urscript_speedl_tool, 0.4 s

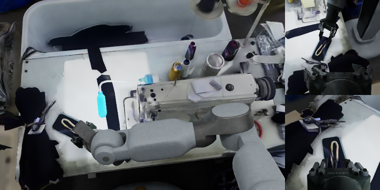R -247 1029 248, -50 79 37, 60 0 80, 44. L -399 859 196, 42 91 -2, -7 0 -100, 89. Camera 1075, 0 94 35, 100 0 0

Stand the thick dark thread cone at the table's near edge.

speedl(in_tool([-0.076, 0.008, -0.092, -0.03, -0.13, 0.06]), a=5) # right
rq_move(145) # right
speedl(in_tool([0.000, 0.000, 0.000, 0.00, 0.00, 0.00]), a=5) # left
rq_move(31) # left
